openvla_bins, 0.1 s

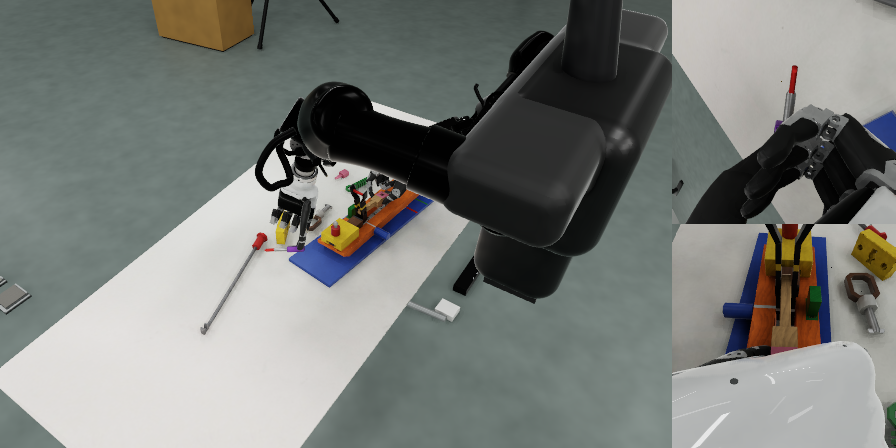R 102 -54 1280, -46 88 -5, -80 -40 44, 21, tips -36 126 220, -31 162 204, -40 120 158, -60 125 150, -80 130 142. L -75 50 1086, 8 99 6, -10 -5 99, 19, tips 36 127 221, 32 163 207, 41 123 159, 61 128 151, 82 134 144. Camera 841, 0 -76 -65

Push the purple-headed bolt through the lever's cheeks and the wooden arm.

128 128 128 128 128 128 0 128 128 128 128 128 128 128 128 128 128 128 128 128 128 128 132 127 128 129 130 130 0 128 128 128 128 128 128 128 128 128 128 128 128 128 128 128
